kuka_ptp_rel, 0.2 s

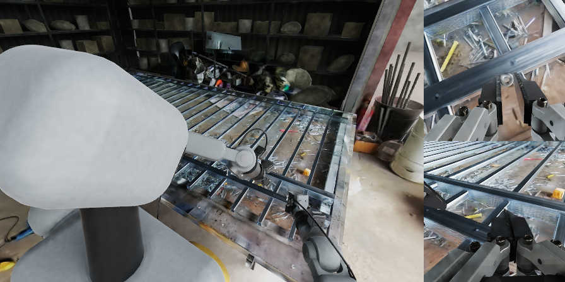R joints -43 41 -3 101 51 -12 -1, 632 -139 159, 84 49 -24, 50 -86 0, 1. L joints -34 -68 75 -90 -134 23 -49, 627 -41 151, 54 -20 -82, -35 -94 0, 14. Camera -50 -197 807, 70 47 -54, 56 -83 0

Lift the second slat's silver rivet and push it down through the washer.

R: GRIP(0.0)
L: PTP_REL {A1 1.17, A2 -2.14, A3 0.23, A4 2.29, A5 0.67, A6 -0.46, A7 0.43}
L: GRIP(9.9)
